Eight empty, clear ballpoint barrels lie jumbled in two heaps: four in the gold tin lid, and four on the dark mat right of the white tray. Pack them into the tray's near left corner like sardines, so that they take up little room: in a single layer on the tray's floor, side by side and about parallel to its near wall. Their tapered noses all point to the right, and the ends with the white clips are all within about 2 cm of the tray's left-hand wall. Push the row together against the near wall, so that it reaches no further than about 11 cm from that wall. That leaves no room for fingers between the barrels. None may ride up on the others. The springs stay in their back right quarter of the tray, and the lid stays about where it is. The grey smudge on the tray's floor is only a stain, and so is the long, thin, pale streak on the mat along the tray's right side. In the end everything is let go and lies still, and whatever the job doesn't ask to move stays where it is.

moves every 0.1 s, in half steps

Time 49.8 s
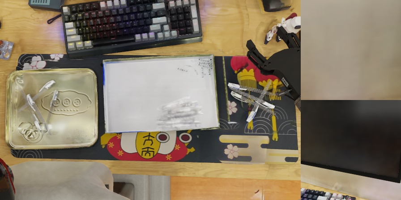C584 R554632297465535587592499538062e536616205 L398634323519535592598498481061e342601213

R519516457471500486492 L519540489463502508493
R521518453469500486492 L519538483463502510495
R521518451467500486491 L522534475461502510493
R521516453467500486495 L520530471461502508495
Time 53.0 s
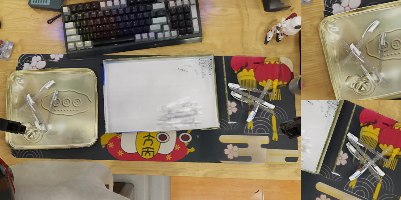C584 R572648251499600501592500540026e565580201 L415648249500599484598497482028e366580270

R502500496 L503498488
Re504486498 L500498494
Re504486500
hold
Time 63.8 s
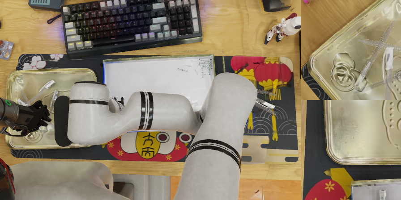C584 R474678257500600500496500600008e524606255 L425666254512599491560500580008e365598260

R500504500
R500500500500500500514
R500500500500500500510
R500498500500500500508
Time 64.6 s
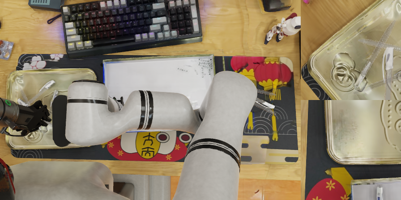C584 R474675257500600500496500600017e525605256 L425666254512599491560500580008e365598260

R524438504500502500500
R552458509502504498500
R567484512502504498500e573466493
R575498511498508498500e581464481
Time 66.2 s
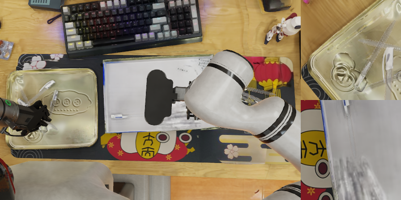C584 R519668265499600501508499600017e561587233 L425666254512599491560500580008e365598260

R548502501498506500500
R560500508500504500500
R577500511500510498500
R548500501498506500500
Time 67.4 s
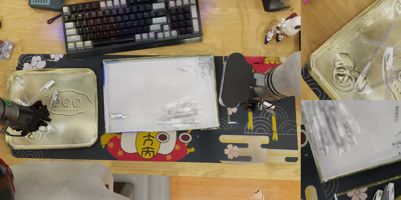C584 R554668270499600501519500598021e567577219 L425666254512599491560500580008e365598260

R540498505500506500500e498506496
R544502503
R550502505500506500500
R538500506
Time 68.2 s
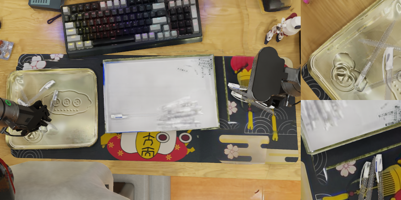C584 R567669272499600500523500597021e567577219 L425666254512599491560500580008e365598260

R514498505
R514498505500502500500
R514498505
R514498507
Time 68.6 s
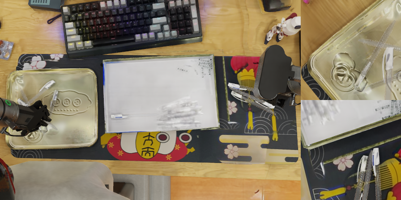C584 R570669272499600500524501597021e567577220 L425666254512599491560500580008e365598260

R510498505
R504496504
R500496504
R500498504
R498498504
hold
R494512506 L522500503500492500493
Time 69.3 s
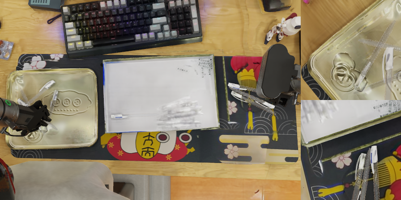C584 R571669273499600500524500597021e567577221 L426666255512599491559500581008e366599260

R492526507 L544500507500486500493
R492534505 L566500508500482500493
R492534503 L574500509500480500493
R494534504 L578500509500480498493
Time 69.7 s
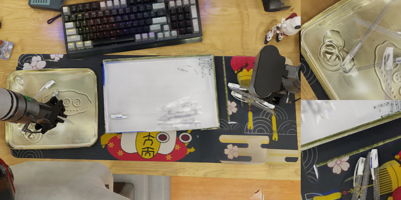C584 R570675274499600500524500597021e566581222 L437666257513599493546501589008e377600263

R496524502 L554500505500488498493
R498516500 L554498507500486500493
R498516500 L565498514500480500493
R500518498 L579498513500480498493
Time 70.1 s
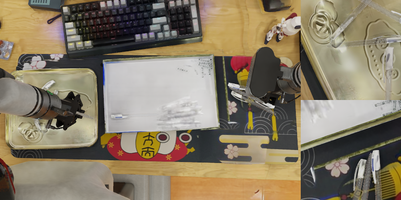C584 R569678274499600500525500597021e565583223 L447666259513599494535501594008e387601265

R500514500 L558500508500486500493e547480517
R500508500 L560500502500486500493e547474517
R500506500 L566498506502482500493
R500506498 L578498505502480498493
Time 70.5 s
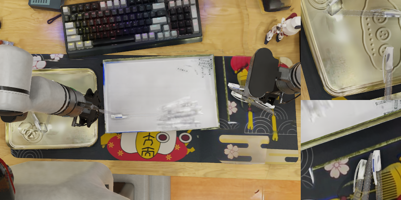C584 R569680274498600500525500597021e564584223 L460666261514599496522501598008e398598267

R500506498 L556498500500486498493
R500504500 L556500502500486498493e543468511
R500504500 L566500508500482500493e553458511
R500506498 L577496513500480498493
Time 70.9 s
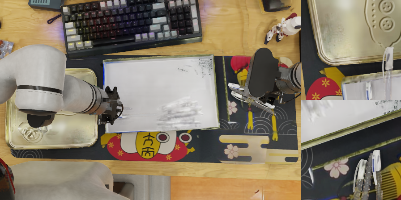C584 R569680274498600500525500597021e564584223 L474666264515599498506501600008e409592268

R500506498 L554498503500486498493
R500506498500500498478 L552502499500492498493
R500508498500500498478 L564506506502488500493e557460494
R498506496500500500488 L556504504502492500493e550456497
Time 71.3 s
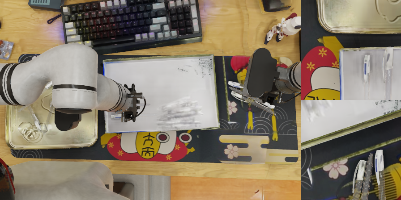C584 R569680275499600501524500597008e564584223 L485667265515599500497501600008e419588266

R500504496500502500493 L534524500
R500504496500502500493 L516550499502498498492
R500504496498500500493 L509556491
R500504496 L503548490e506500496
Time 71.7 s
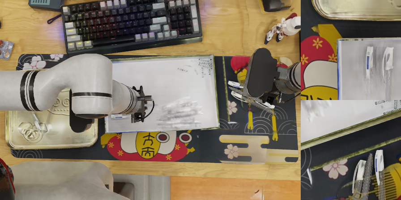C584 R569680275499600501525500597008e564584223 L488675265516599502496499600008e422589264

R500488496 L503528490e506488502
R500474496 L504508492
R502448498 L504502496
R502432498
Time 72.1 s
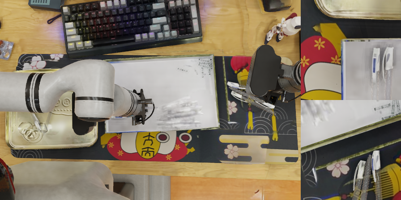C584 R569673274499600500524500597000e565581223 L488679264516599501495500600008e423587265

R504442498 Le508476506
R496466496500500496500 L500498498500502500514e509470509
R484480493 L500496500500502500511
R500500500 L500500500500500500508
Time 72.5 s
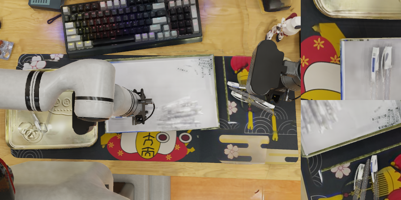C584 R567667274500600500524500597000e567577222 L488678264516599501496499600017e423584266

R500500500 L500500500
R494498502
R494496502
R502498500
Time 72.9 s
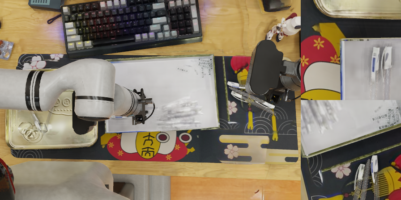C584 R566667274500600500524500597000e567577222 L488678264516599501496500600018e423584266

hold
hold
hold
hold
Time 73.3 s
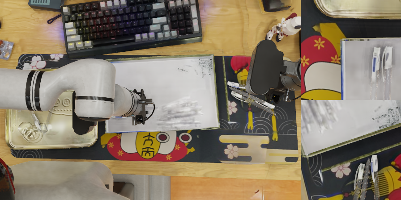C584 R567667274500600500524500597000e567577222 L488678264516599501496500600018e424584266

hold
R502502500500500502514
R506502500500500502508
R508504503502500502516
R510506505502500504510
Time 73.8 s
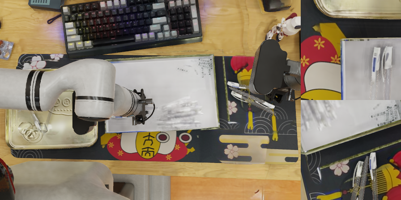C584 R568667275500600500524500597010e567577222 L488678264516599501496500600018e424584266

R506506500500500502508
R502508500500500502509
R502512502500500502508
R504516500500500502505
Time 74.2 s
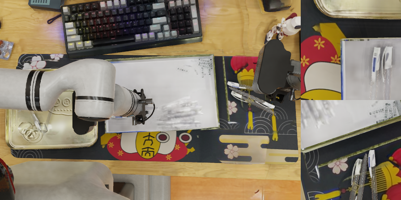C584 R569668275498600501524500597024e567578222 L488678264516599501496500600018e424584266

R502516500
R500516500
R500516498
R500518500
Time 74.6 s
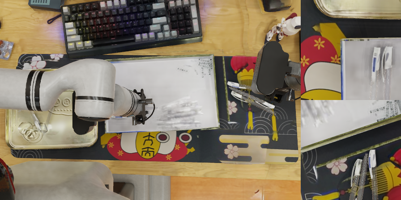C584 R570671275498600501524500597024e566579222 L488678264516599501496500600018e424584266

R500518500
R498518500
R498516500
R500516498
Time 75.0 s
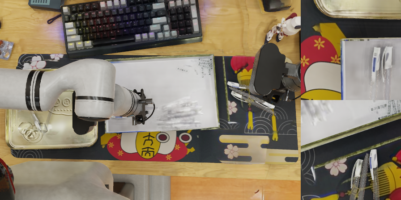C584 R569674275498600501524500597024e565581223 L488678264516599501496500600018e424584266

R500514498
R500514498
R500516498
R498518498
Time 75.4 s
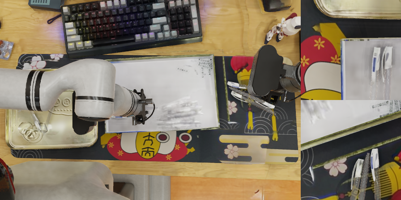C584 R569677275498600501524500597024e565582223 L488678264516599501496500600018e424584266

R498518500
R498514500
R500510500
R500506500
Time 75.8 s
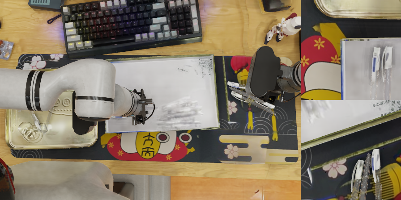C584 R569679275498600501524500597024e565583223 L488678264516599501496500600018e424584266

R500506498
R500506498
R500506498
R500506498
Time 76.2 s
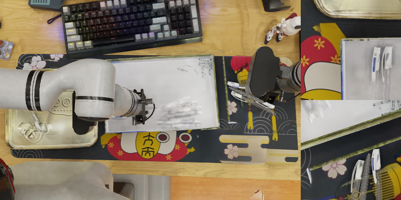C584 R569679275498600501524500597024e564584223 L488678264516599501496500600018e424584266

R500506498
R500506498
R500506498
R500506498
R500500500
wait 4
R500502498 L500502498
R500504500
R500506500500500500475
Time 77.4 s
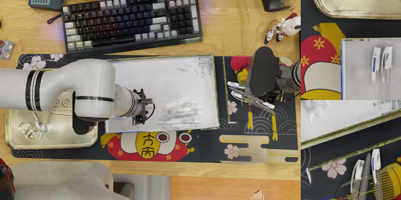C584 R569680275498600501524500597019e564584224 L488678264516599501496500600018e424583266

R500510500500502500475 L498500498e506482504
R500506498498500500486 Le506476504
R500504498500500500493 L502496500
R500504498500500500493 L500484500
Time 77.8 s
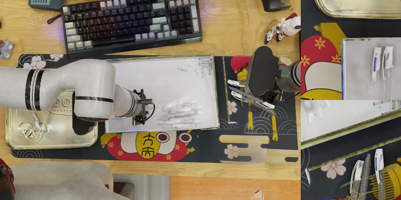C584 R569680276498600501524500597007e564584224 L488678263516599501496500600018e424580267

R500504498500502500493 L498476500
R500490498 L490454501502504502500
R500476498 L482438501502508502500e490438523
R500450496500500498493 L460454503504518504500e476442527
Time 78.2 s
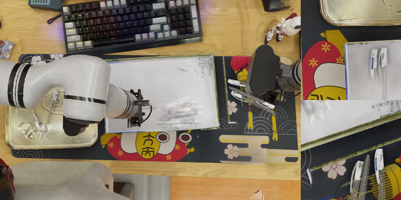C584 R569678276498600501524500597007e564583224 L487670262515599500500500600018e423575269

R500432494 L441478508508524504500
R502442494498500496493 L446494505506518506500
R492466494 L442498504506520506500
R476480496500498498493 L428500499508528506500
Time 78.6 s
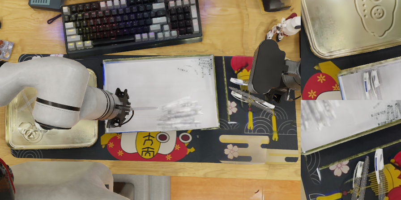C584 R567667275500600500524500597007e567577222 L475667263512599504520494598018e416570273

R480488497 L440502500506520506500
R478494493500498500493 L442502502505520508505
R470498492498496500493 L428502497505528510505
R476500496 L438502498503520508500
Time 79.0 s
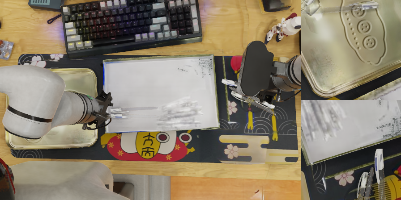C584 R562666274500600500522500598008e567577222 L465667262509599506536491593021e410568276

R478502497 L445502521502516506500
R474500496500498500493 L438502534503522508500
R472500496 L431502540503520510500
R472500496500496500493 L430500532503522510500
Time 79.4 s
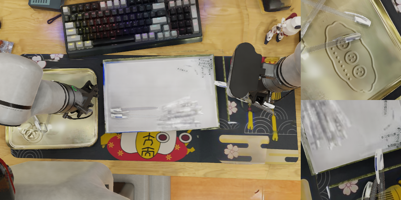C584 R556666273500600500520500598008e567578222 L453667270506599509553489584022e402566278

R466502496 L422502525503524510500
R472502496e496514500 L435502516501518508500e456498505
R472500496500496500493 L433500508501520510500e454502503
R468500496 L424502499501526512500
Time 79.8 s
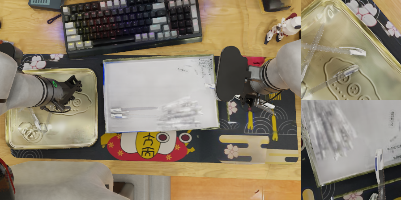C584 R551666273500600500518500598008e566579222 L443666273503599512566489574022e393565278

R474500496 L436504498499518510500
R474500498500496500493 L437502490499518510506
R470500498 L425502477501526512506
R472500498500496500493 L433502478499520510500e462504496
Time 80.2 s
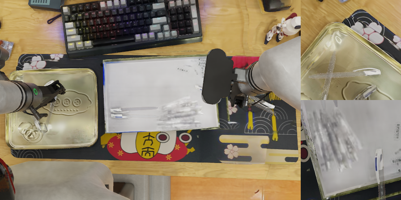C584 R544666272500600500516500599008e565581224 L430666272499599514580493559027e386564278

R478500497 L446502471499514508500e468516496
R482500499 L449504459497512508500
R482500499500498500493 L451504453497512510500
R486500499 L458502463497510508500
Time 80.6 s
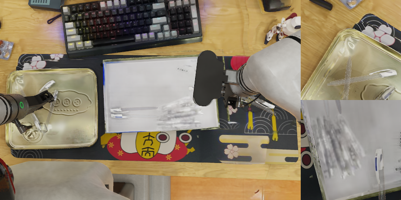C584 R541666271500600500515500599008e565582225 L423666266497599516586494551027e382567278

R488500499 L464502466497510508500e488518497
R492500499500498500493 L466504472497506508500e486522495
R494500500 L472506472496504506500
R494502500 L473504480496504506500
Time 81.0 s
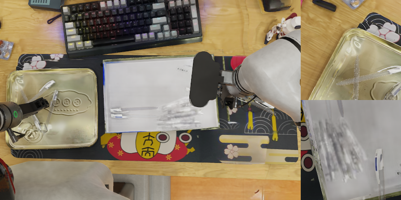C584 R539666271500600500514500599007e565582225 L420666263496598517588495547027e380570277

R492500499 L469504486496504506500
R490500499 L467504488496506508500e480508495
R492500499 L467504488496506508500e480512495
R492500499500498500493 L469504484496504508500
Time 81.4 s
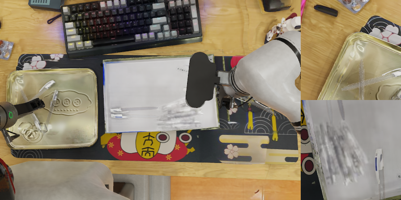C584 R538666271500600500514500599007e564582226 L417666264495598518590497543027e378572276

R494500500 L475504484496502506500
L481504487496502504500
L483504487496500504500
L483504485496500506500
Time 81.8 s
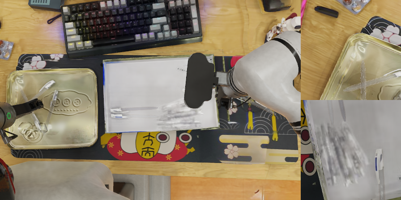C584 R537666271500600500513500599007e564583226 L416666264495598518591497542027e377572276

L483504485496500506500
L483502485496500504500
L491500491
L492502496
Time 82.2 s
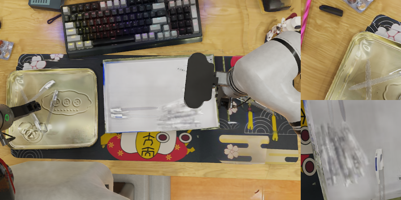C584 R537666271500600500513500599007e564583226 L415666262494598516591499542027e377571276

L496502498
hold
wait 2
R480500501500498500493 L490510501
R460500499500496500493 L480522503
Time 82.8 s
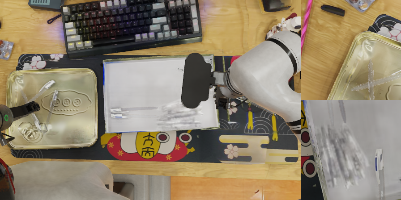C584 R536666271500600500513500599007e564583227 L414667262493598516591499542027e376571276

R438500500502492502493 L478530501500498502500
R430500502502490500493 L482532501e471548480
R424500501500490500493 L488532499e468556474
R448500503500492500493 L488522495
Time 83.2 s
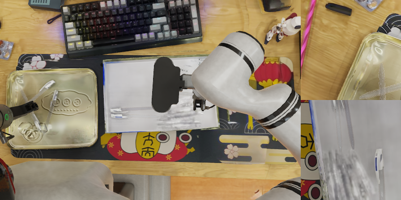C584 R521667270500600500507500600007e559588235 L409674262492598516591500542027e370579272

R450500503500492502493 L496516498
R440500500500492500493 L498516500
R422500501500490502493 L500518500e485538479
R446500501500492500493 L502512500e483540477
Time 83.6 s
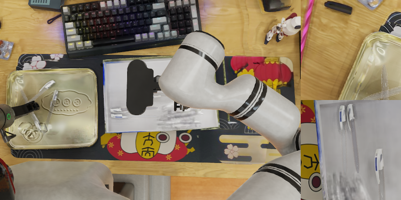C584 R509667270500600500503501600007e553591244 L409677263492598516591500542027e368583270

R446500503502492500493e462526532 L500510496
R436500500500492500493e449528539 L500508498
R420500499500492502493 L500506500
R452500501 L500504498e491522485
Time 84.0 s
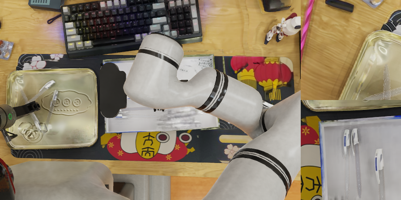C584 R497667270500600500498500600007e544596251 L409678263492598516591500542027e367586268

R454508499500494502493 Le491526483
R446518499 L500504498
R450540497 L500504500500500500472
R470560498 L500506500502500500472
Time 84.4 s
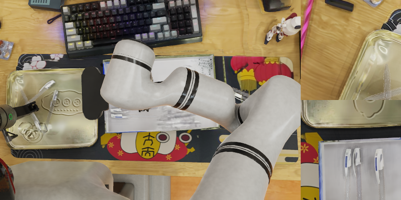C584 R489673270500600500496500600007e537600254 L408678263492598516591500542012e366589266

R491554491 L500504500502500500484
R495538488 L502502500500500498492e493518486
R499520480 L502502500500500498492e489520483
R502510472 L500502498500498500492
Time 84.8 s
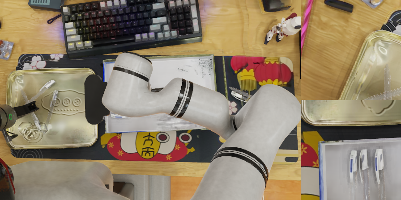C584 R488679267500600500496500600007e537603250 L408678263493598517591500542008e365590265

R502504474 L500488498
R503502480 L500474498496500500492
R501500490 L502450500490504495492
R500500496 L500434500486506493492
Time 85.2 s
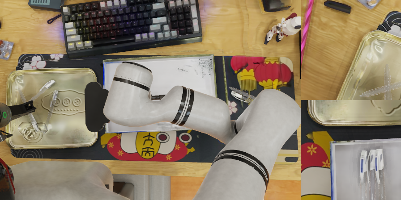C584 R488679264500600500496500600007e538604249 L410671262495599512591499541008e364587266

L496452502490504497492
R500500500500500500514 L504478502494516500492
R500500498500500500511 L516488501494528500492e506494506
R500498500500500500509 L524492506498534500492e514498507
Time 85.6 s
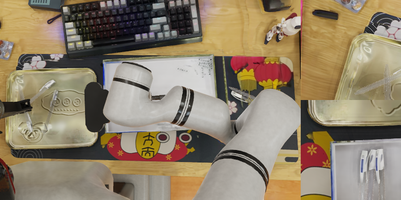C584 R488679264500600500496500600017e537604249 L412666263497600508596500527008e363581268

L526498502498538500492
R502484500 L528500500498540500492
R500470500 L528500502498538500492
R514452501500502500500 L526500502498538500492
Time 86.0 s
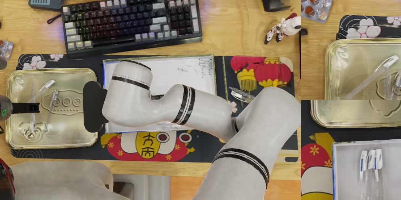C584 R488675264499600500497500600017e538603250 L417666263499600507600501499008e367580271

R528440500500504498500 L526502502498536498492
R528458500 L516502501500522498492
R542482501500506500500 L514500501500518500492
R562494498500512500500 L516500501500524500492
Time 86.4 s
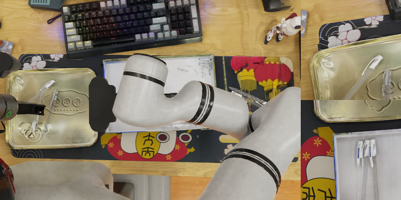C584 R495668264499600500500500600017e543599249 L420666264501600507598500481008e369578272

R580500495500516498500 L518500499500526500492
R552500495500510500500 L510500499498516500492
R554500495500510500500 L512500501498516500492
R562500496500512500500 L516500501500520500492
